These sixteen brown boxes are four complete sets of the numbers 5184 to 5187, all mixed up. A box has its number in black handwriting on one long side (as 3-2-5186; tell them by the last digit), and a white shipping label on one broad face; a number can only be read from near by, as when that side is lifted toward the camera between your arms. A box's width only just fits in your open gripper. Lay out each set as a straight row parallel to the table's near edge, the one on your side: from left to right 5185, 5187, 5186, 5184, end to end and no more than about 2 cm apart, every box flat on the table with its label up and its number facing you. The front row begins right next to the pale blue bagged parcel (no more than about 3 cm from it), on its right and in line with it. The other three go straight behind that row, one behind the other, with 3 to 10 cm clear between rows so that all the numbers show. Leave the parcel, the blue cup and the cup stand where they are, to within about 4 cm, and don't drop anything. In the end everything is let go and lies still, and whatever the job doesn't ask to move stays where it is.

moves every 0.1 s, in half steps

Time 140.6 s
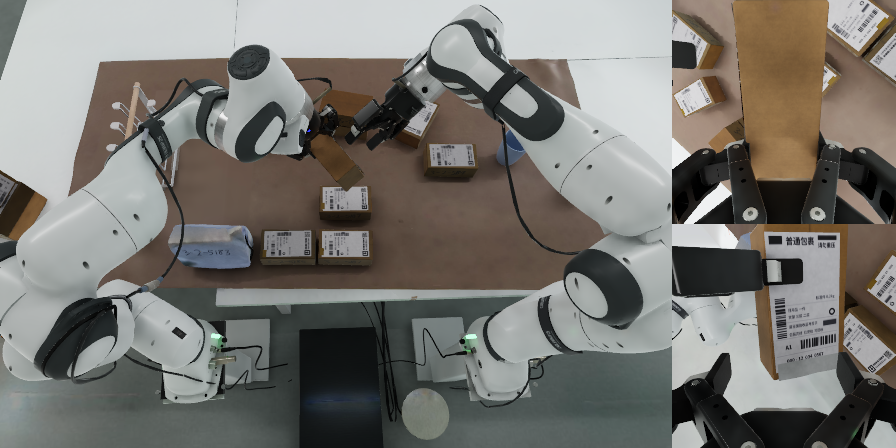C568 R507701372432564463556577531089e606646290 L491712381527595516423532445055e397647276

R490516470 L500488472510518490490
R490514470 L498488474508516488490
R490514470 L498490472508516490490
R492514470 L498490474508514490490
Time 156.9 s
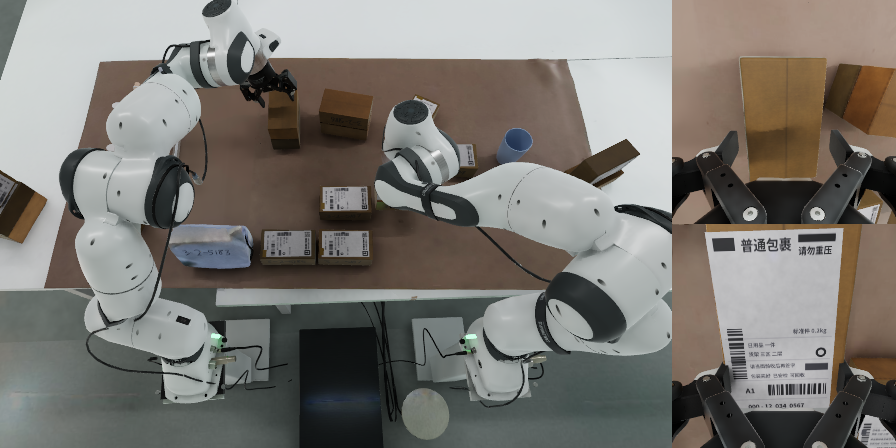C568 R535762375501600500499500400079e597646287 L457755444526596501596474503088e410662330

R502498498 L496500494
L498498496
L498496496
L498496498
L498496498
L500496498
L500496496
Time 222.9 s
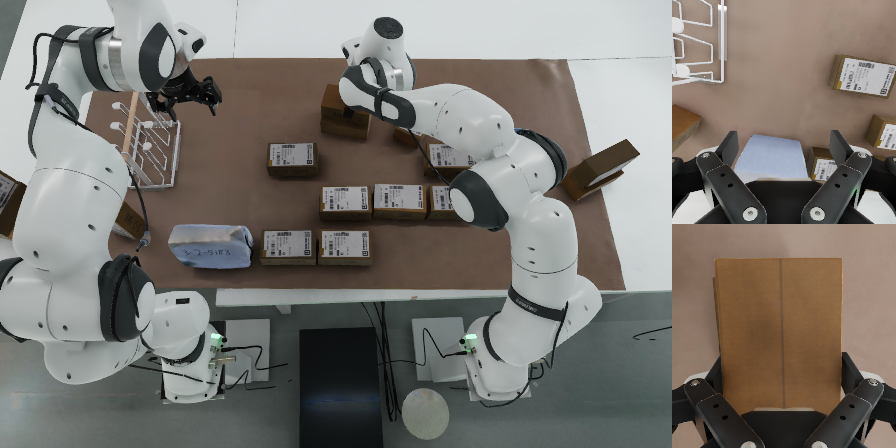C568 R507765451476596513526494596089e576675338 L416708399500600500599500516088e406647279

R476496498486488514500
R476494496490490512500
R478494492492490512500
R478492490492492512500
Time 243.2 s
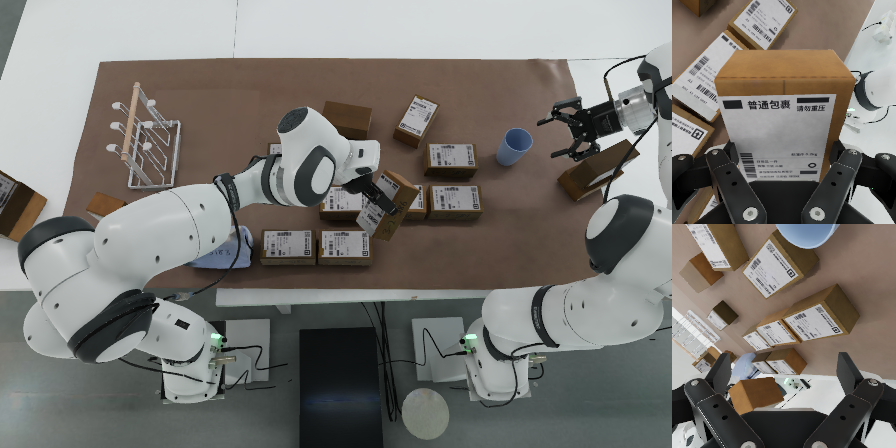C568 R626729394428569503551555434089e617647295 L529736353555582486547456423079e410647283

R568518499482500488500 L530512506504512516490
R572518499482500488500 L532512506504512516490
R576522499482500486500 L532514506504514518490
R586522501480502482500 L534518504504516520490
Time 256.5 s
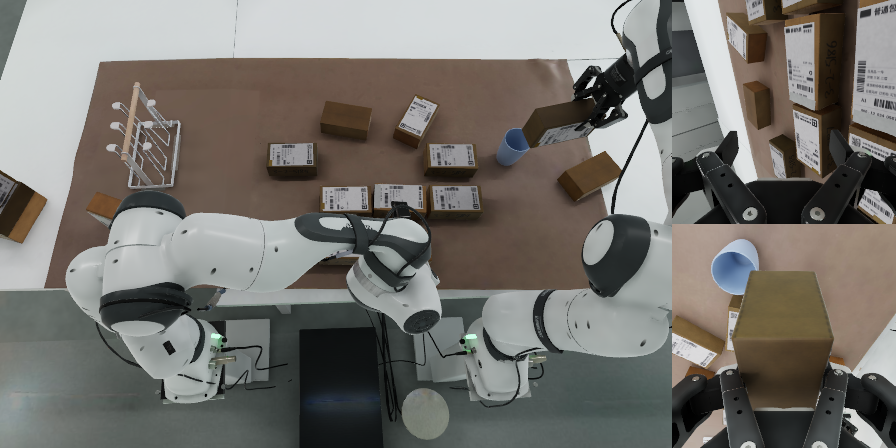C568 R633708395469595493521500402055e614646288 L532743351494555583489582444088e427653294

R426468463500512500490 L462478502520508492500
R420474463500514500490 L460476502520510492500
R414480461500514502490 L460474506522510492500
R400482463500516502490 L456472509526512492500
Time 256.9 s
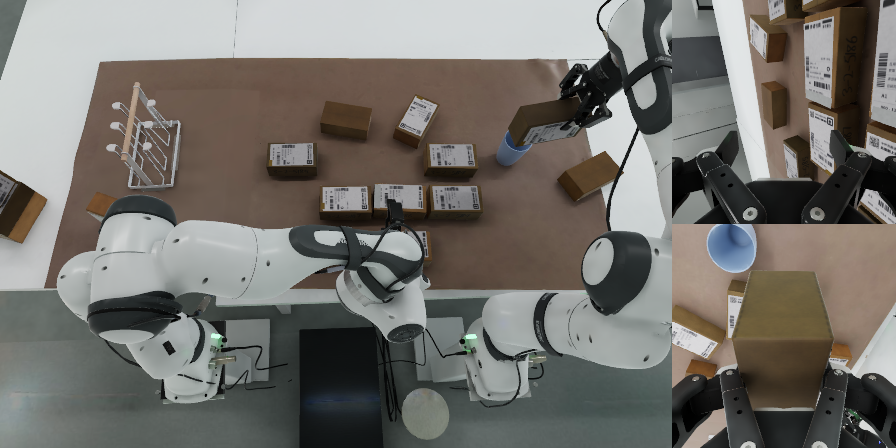C568 R623705393470595493517499401055e613646283 L529740352499546589490589455088e424651292

R416484469502514502490 L460478504520508494500
R412488471504516504490 L456478503520508494500
R406492473504518504490 L456474505522508494500
R394494473504520506490 L452470507526510494500
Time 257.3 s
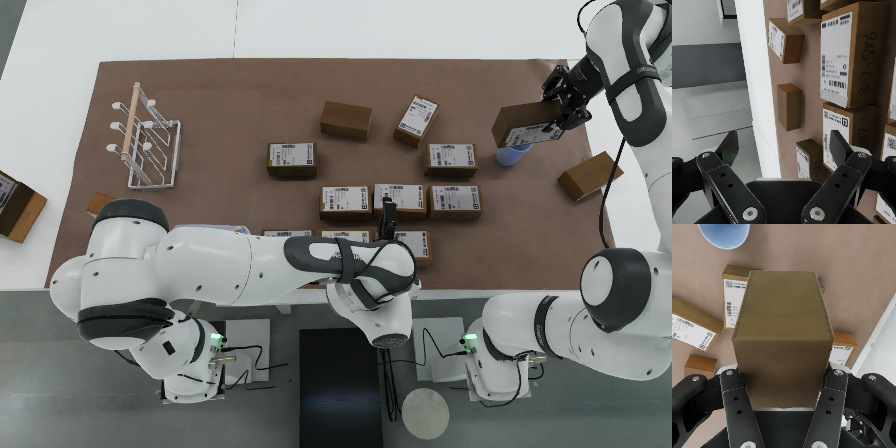C568 R612704391471595494513498401055e612646278 L527738354504536593491593464088e422650290

R408494475504516506490 L454474505522508494500
R406494475506516506490 L452474505522508494500
R404494475506518506490 L450470505524508494500
R394494473506520508490 L448468507528508494500
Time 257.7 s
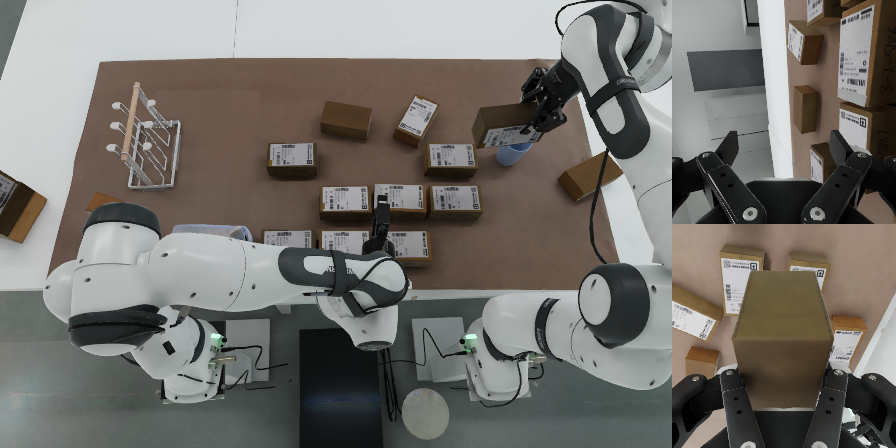C568 R600704390471596495509498400055e610646275 L524735355509525596494597475088e420650288

R410496473504518506490 L452474503522506496500
R410496473504518506490 L452474503522506496500
R406498473504518508490 L452472503524508494500
R396500473504520508490 L450470505528510494500
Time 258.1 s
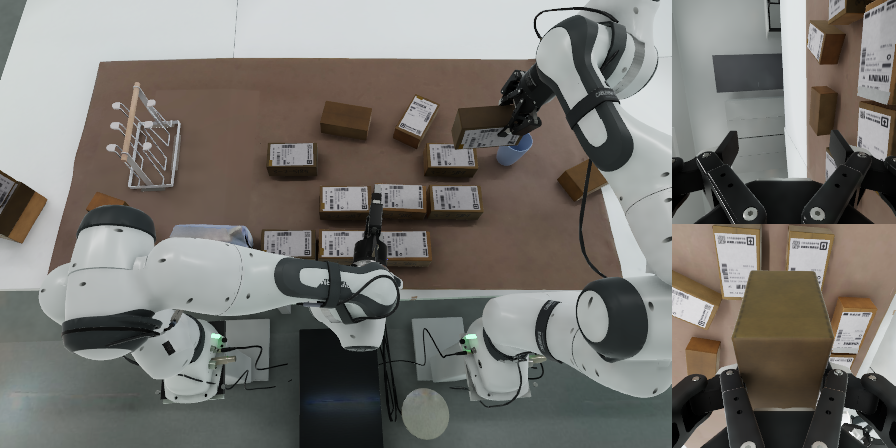C568 R588704389470595497504498400055e609647272 L521732357512514598496599487088e418649286

R414500475504516506490 L452476503522508496500
R414502473504518506490 L450476503522508496500
R410502473504518506490 L450472503522508496500
R400504471504520508490 L448470505526508494500
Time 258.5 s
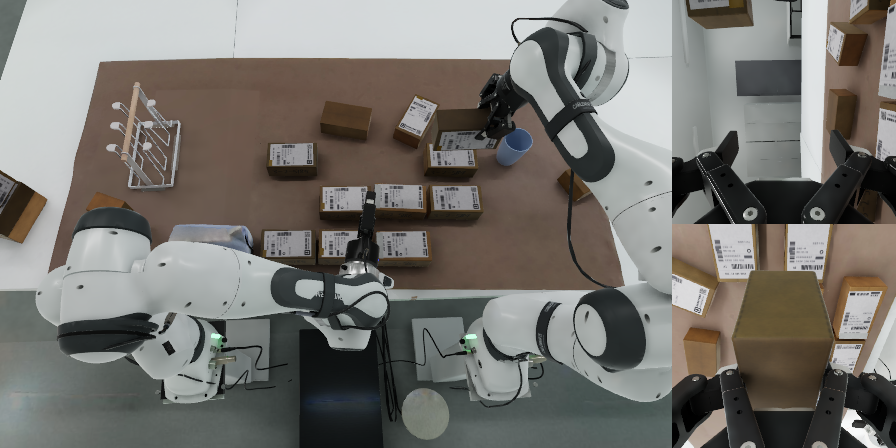C568 R575705387470595499500498400055e608647270 L518729358516502599499600498088e417649285

R418504473504518506490 L452476505520506496500
R418506473504518506490 L452476505522506496500
R416508473504518508490 L454476507522508498500
R404510473504520508490 L452472509524508496500
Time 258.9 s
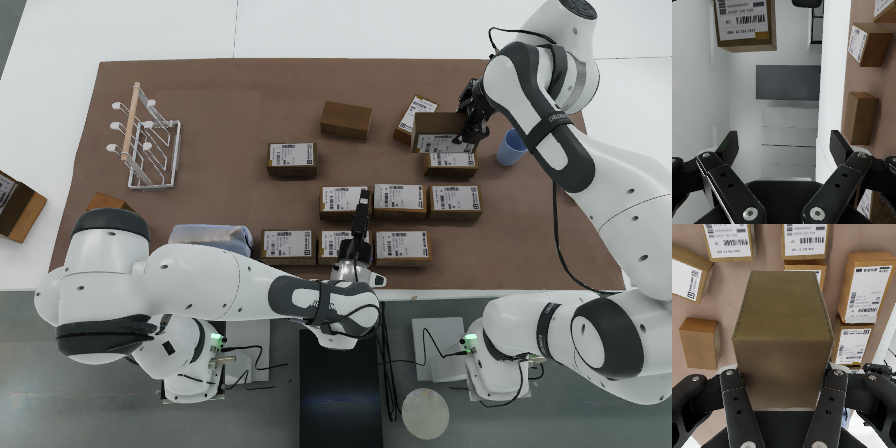C568 R563707386470595501495499400055e606647268 L516726358520491598502600509088e417649285

R422508473504518506490 L454480509518506498500
R420508473504518506490 L454482513518506498500
R418508473502520506490 L456480517516506498500
R408510473502520508490 L456480521518506498500
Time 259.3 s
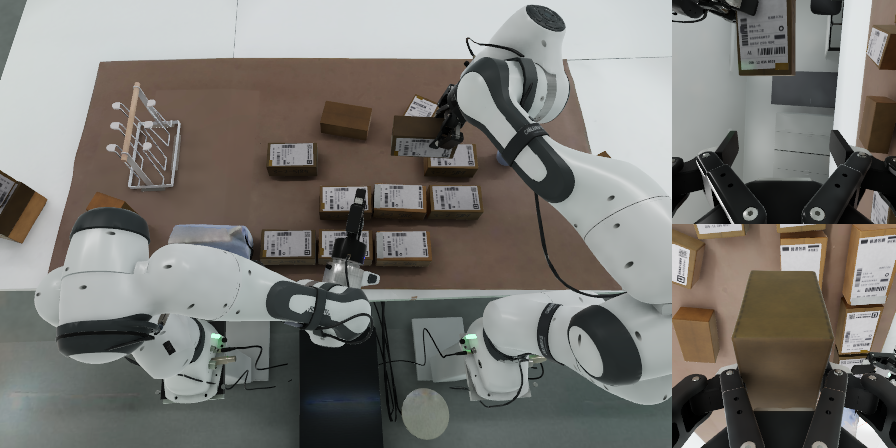C568 R551709385470595502490500400055e605647268 L514723359523481596506598518088e417649285

R426508475502518506490 L458486519514504500500
R424510475502518506490 L462488522512502500500
R420510477502520508490 L466490524510502500500
R408512479502520508490 L468490528510502500500
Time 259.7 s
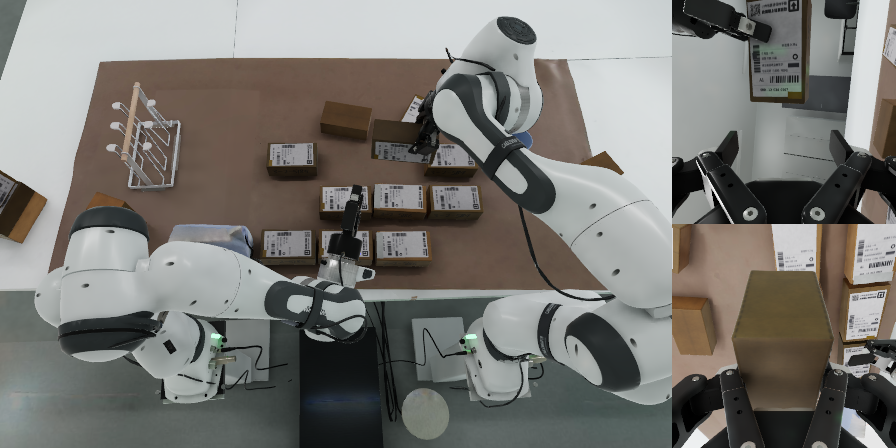C568 R540711382469595505485500401055e604648267 L512721361524474594508597524088e417649286

R426510481502518506490 L470496526506502502500
R430512485500516506490 L472500528504500502500
R438510489500516508490 L474502528504500502500
R438510491498514508490 L476504528
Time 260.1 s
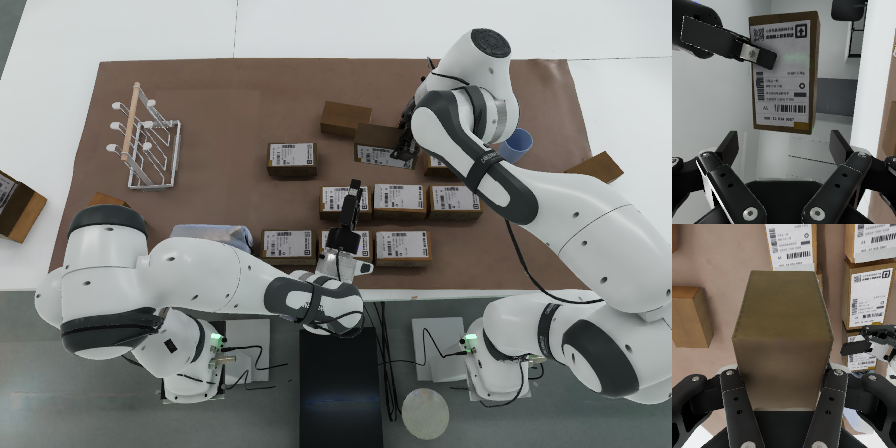C568 R531713380470595507481502402055e602648267 L512719364525471592509596527088e417649287

R442510493498514508490 L478506526
R456508495498512506490 L478510520
R462504494498512506490 L480512520
R464502496498512508490 L482514522
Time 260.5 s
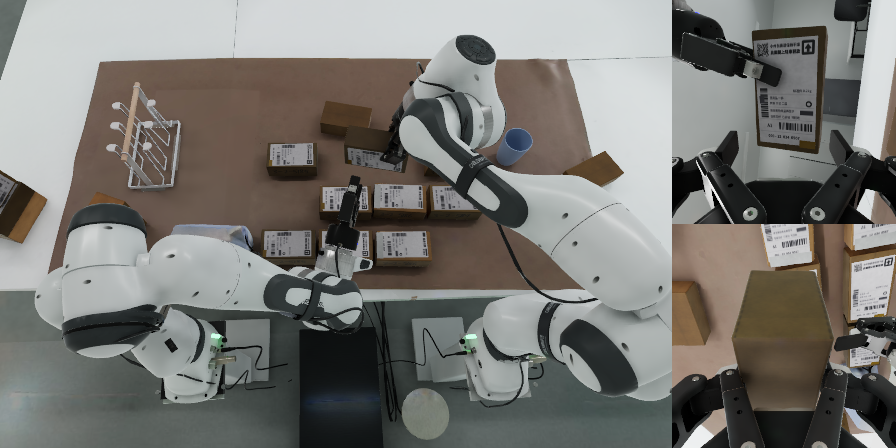C568 R526714380470595508479502402055e601648268 L511718366525470592509595528088e416649287

R464500496498512508490 L484514524
R464500496498510508490 L484516526
R466500494498510506490 L486516526
R470498496498510506490 L488516528
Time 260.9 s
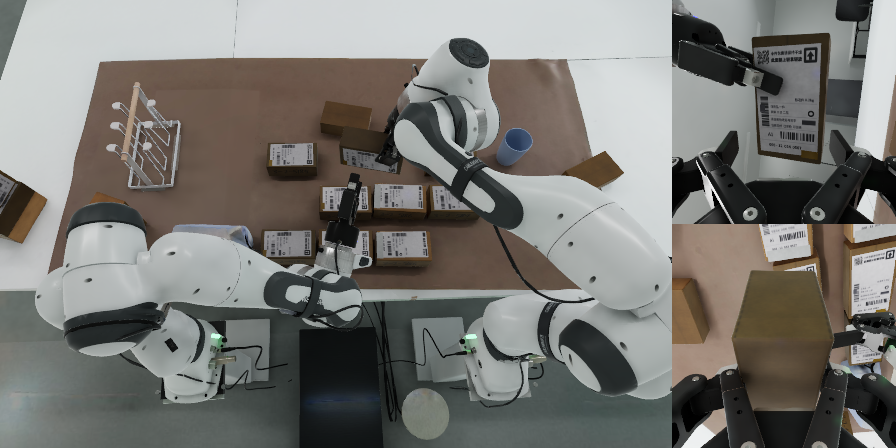C568 R523715379470595508478502403055e601647268 L511718368526469592509595529088e417649288

R476496496498510506490 L490516530
R480494498498508506490 L490516526
R482494500498508506490 L490518522
R482494500498508506490 L492518518
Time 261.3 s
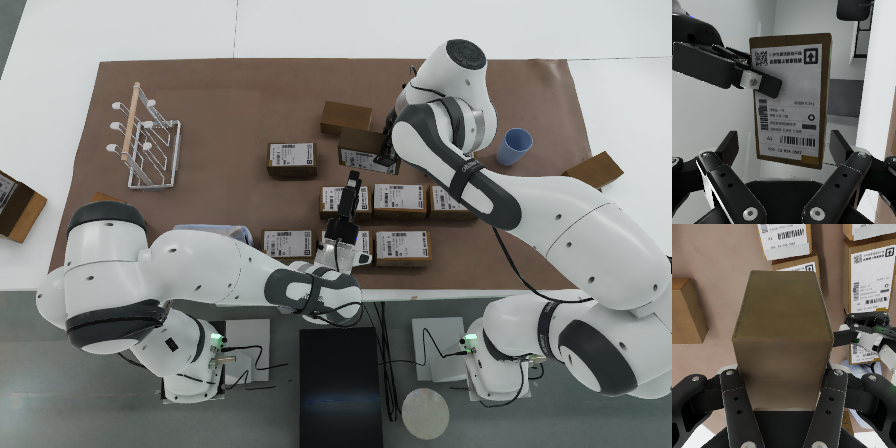C568 R522715379470595509477501403055e601648268 L511718369525469592509595529088e417649288

R482494500498508506490 L492518516
R486494500498506506490 L490518516
R490496500500504504490 L490516516
R496496502 L490516516
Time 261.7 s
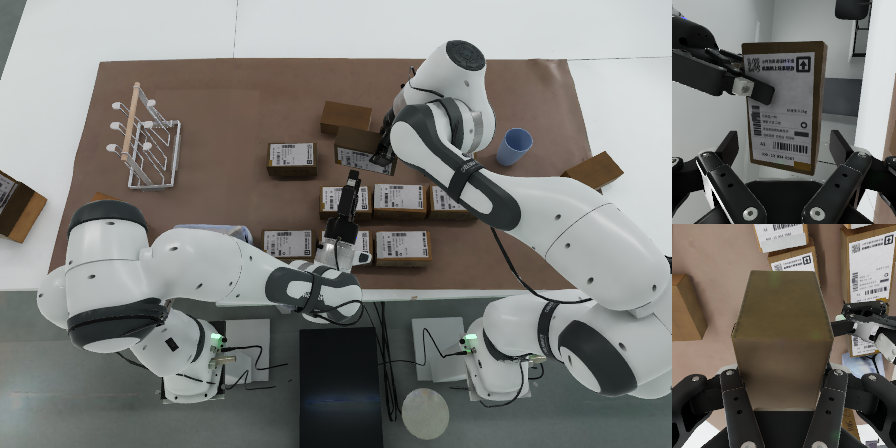C568 R520715379467594509474500403055e601648268 L510719370525470592509595529088e417649289

L494512510
L496506504
R504500502
hold
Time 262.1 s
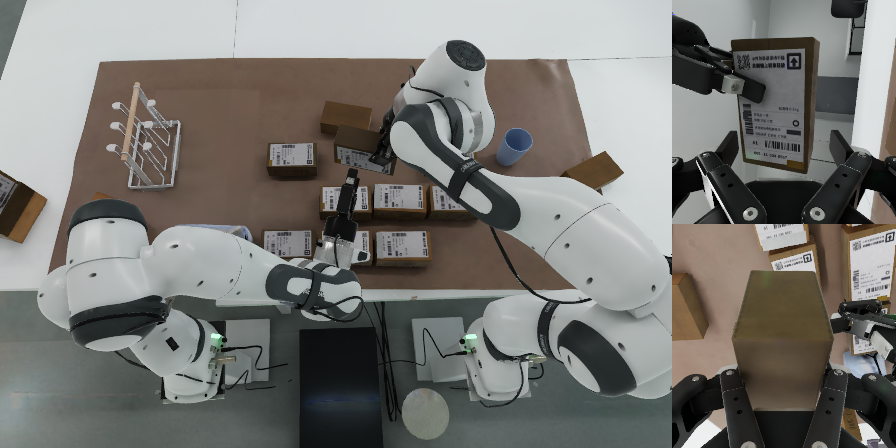C568 R520715379467594509474500404055e600648268 L510721372525472593508596527088e417649289

hold
hold
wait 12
L500498498506500500500
L502500498510500498500
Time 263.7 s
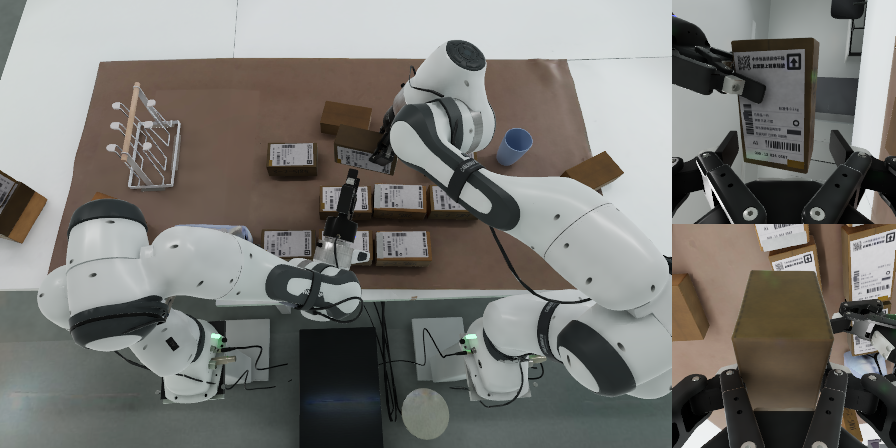C568 R520715379467594509474500404055e600648268 L510720371525471592508596528088e417649289

L502502498514498496500
L504512500514498496500
L512518514508498496500
L516520530
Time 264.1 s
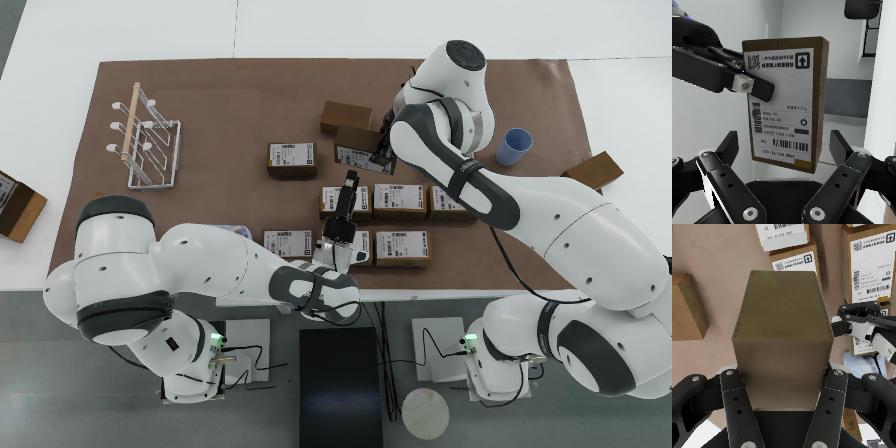C568 R520715379467594509474500403055e600648268 L510719371526465590509594534088e419650291

L519516544
L517508554
L515502552
L515500544
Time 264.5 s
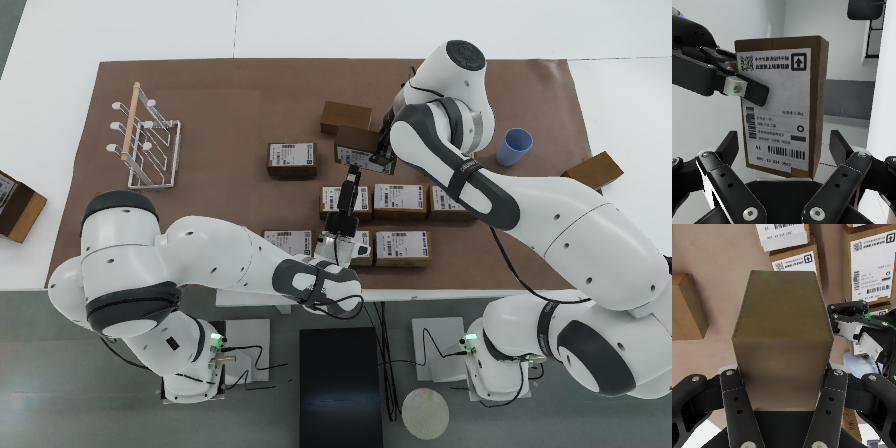C568 R520715379467594509474500403055e600648268 L511719375526463589510593535088e421651294

L512492534
L512484524
L510476520
L506466518
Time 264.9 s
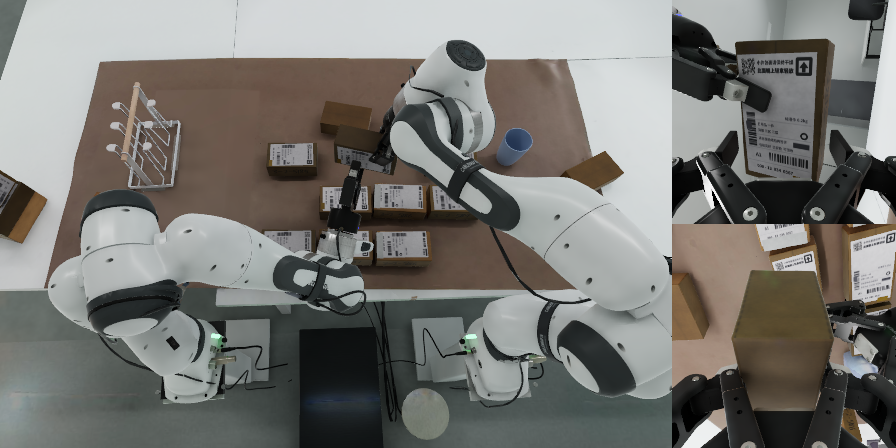C568 R520714379467594509474501403055e600648268 L512717376525464590511593535088e420650294

L502462516
L498460516496496504500
L498466516490496506500
L496470518486494506500
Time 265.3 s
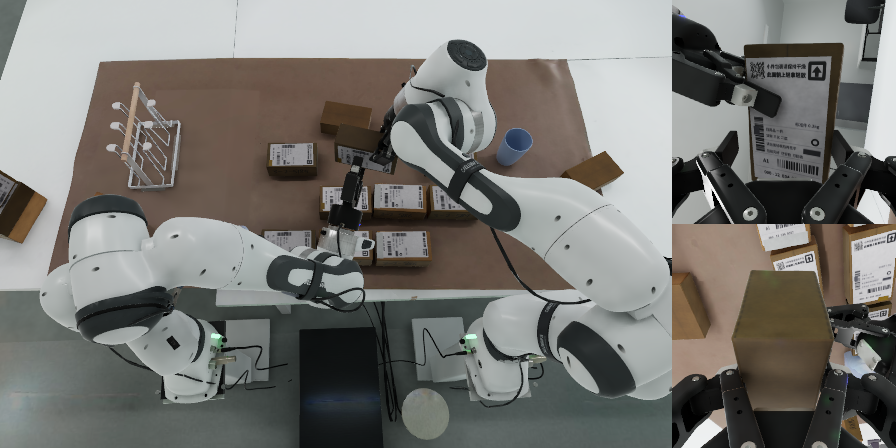C568 R520714379467594510474501403055e600648268 L513714377527466590511594532088e417649290

R500504498 L496472520478494508500
R500504498 L494474524474492508500
R500506498 L496478526472492508500
R500506498 L496480528472492508500
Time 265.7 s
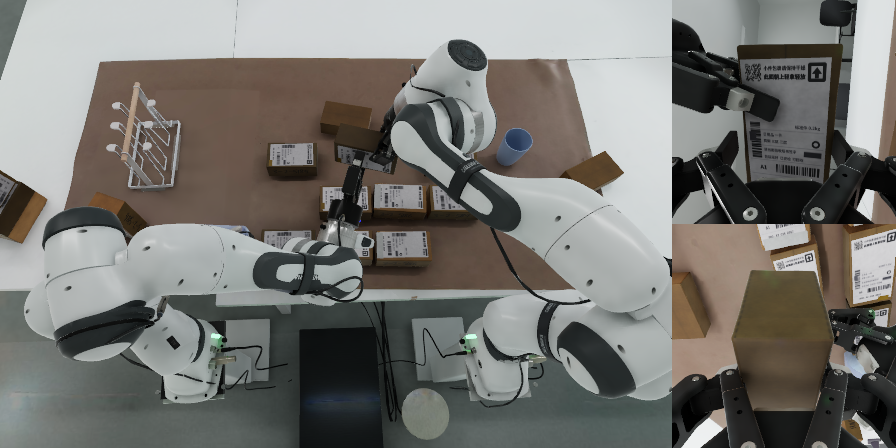C568 R520714379467594510474501403055e600648268 L514714378529480594506598519088e411648285

R500506498 L496486528478492506500
R500506498 L496492528482492504500
R500506498 L496496528486492504500
R500504498 L496496526490492504500
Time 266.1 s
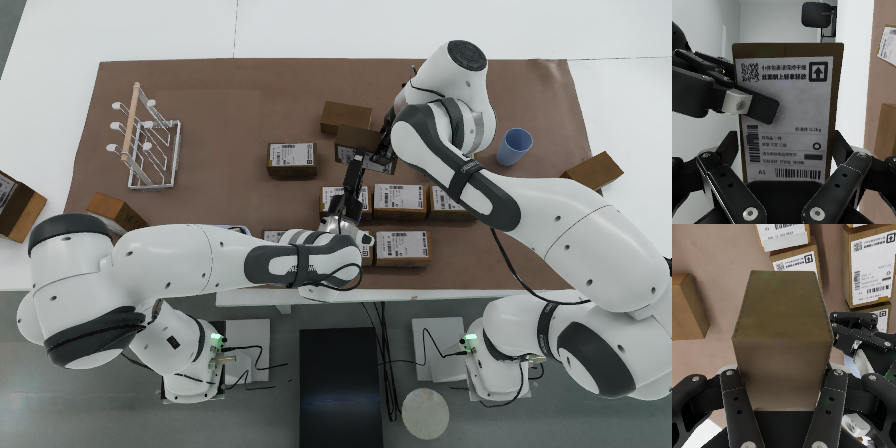C568 R521714379467594510474501403055e600648268 L514715380529488595504599511088e409647283

L494500524492492504500
L494502522492490502500
L494504520492492502500
R498498500 L494504518494492502500
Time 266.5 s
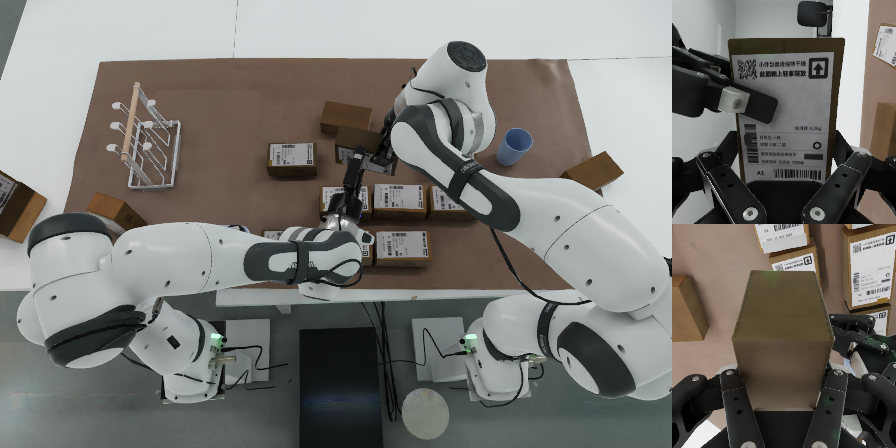C568 R521715379467594509474500403055e600648268 L514716381529490595504600509088e409647283

R498496500 L496502518494492502500
R498496500 L496500516494492502500
R498496500 L496500516494492502500
R498496500 L496500516494492502500
R498496500 L496500516496492502500
R498496500 L500500514496494502500
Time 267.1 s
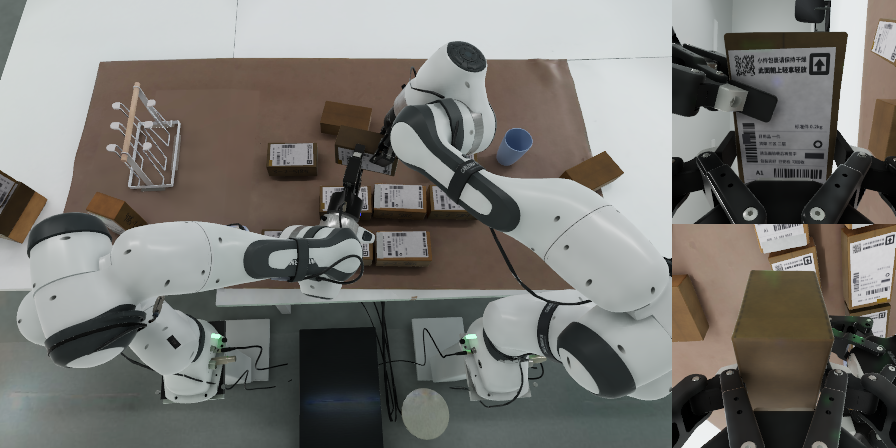C568 R521715379467594509474500403055e600648268 L513716382527492596503600508088e409647283

R498496502 L500502510
L502502506
L502502504
L502504502
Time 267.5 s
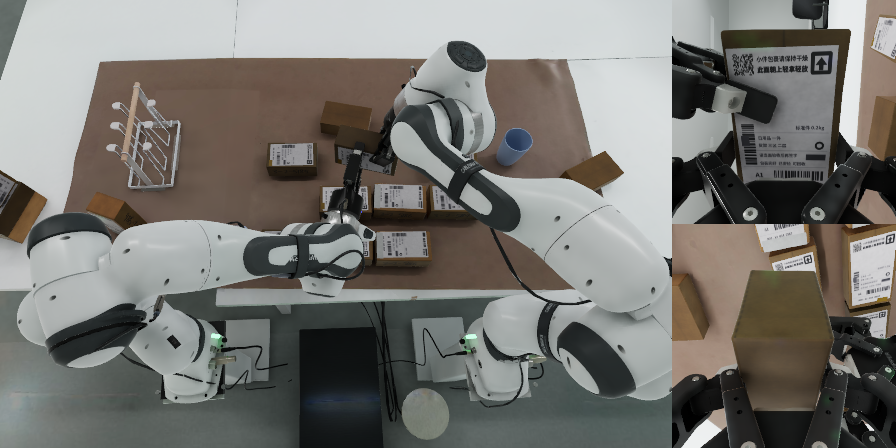C568 R520715379467594509474501403055e600648268 L513715383526493596502600507088e409647283

L502504500
L504504500
L504504500
L504504500
L502504500
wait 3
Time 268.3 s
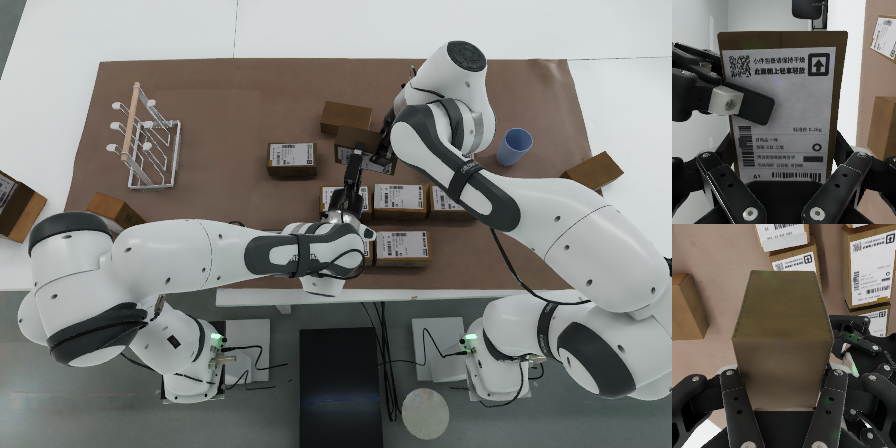C568 R520714379467594509474501403055e600648268 L514716383526493596502600506088e409647283

L502502500500500500460
L502502500500500500460
L502502500500500500460
L500502500500500500460
